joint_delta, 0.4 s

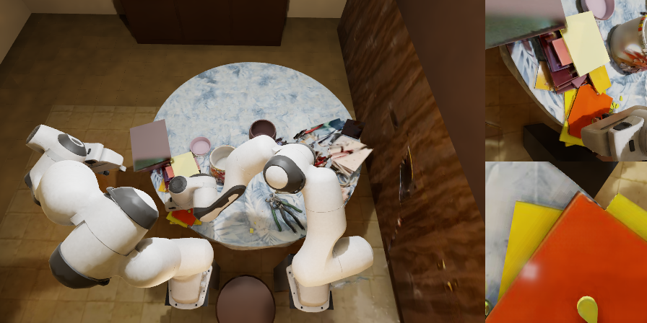R joints 17 50 46 -114 -58 139 -46, 257 271 41, 1 0 -100, -19 98 0, 19. L joints 5 -10 43 -131 -13 103 98, 313 525 307, 0 -47 -88, -2 -88 47, 78. Camera -106 29 1221, 46 1 -89, 2 -100 0

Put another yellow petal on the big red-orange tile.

R375399507370542558594500
